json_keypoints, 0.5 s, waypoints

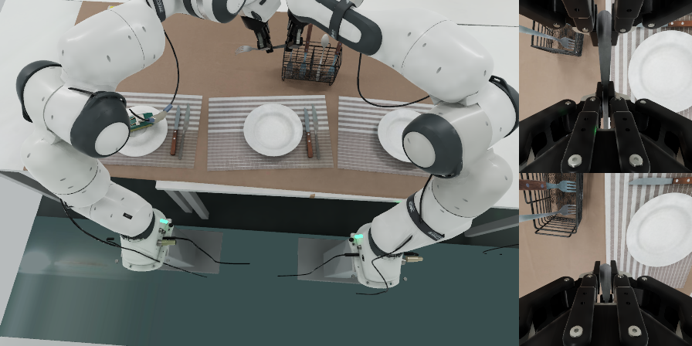R 517 -49 263, -2 18 -98, -100 -8 1, 14. L 510 11 257, 3 -31 -95, -100 -9 0, 8. Camera -184 -3 1022, 35 2 -94, 7 -100 1
{"right": {"points": [518.9, -70.9, 381.5, 533.7, -48.1, 263.4, 499.4, -50.9, 263.5]}, "left": {"points": [506.6, 48.6, 371.1, 496.4, 10.1, 257.0, 523.8, 12.7, 257.1]}}

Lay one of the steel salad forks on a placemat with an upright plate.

{"right": {"points": [519.3, -71.1, 382.0, 548.2, -47.8, 263.8, 486.5, -52.8, 263.9]}, "left": {"points": [505.9, 48.9, 371.1, 499.3, 10.8, 257.0, 519.2, 12.6, 257.0]}}
